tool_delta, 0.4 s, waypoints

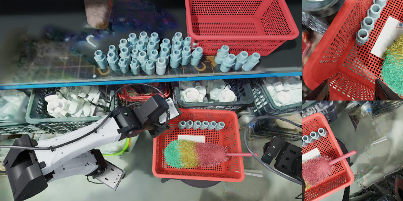R 356 498 70, 23 88 42, 88 0 -47, 98. L 48 679 226, 49 82 28, 46 3 -89, 49. Camera 800, 0 91 42, 100 0 0

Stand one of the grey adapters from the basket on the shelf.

L524519598493518512494
